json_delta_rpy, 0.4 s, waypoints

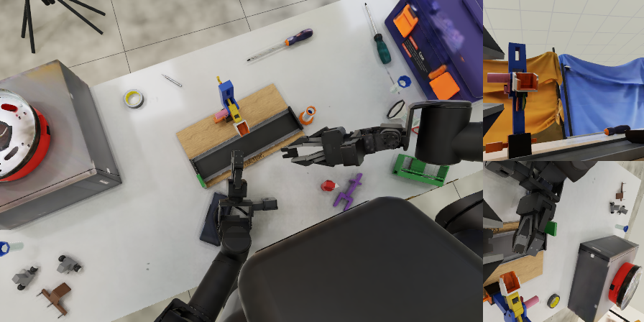R 250 -134 219, 26 81 -53, 94 -9 33, 28. L 321 -1 103, 88 -38 26, 30 3 -95, 45. Camera 158 49 893, 18 -7 -98, -36 -93 0

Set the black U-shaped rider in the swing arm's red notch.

{"right": {"position": {"x": 0.2, "y": -0.1, "z": 0.0}, "rotation": {"roll": 0.0, "pitch": 0.0, "yaw": -0.1}, "grip": 0.00}, "left": {"position": {"x": 73.5, "y": -30.8, "z": 22.6}, "rotation": {"roll": 0.1, "pitch": -0.1, "yaw": 0.0}, "grip": 0.41}}
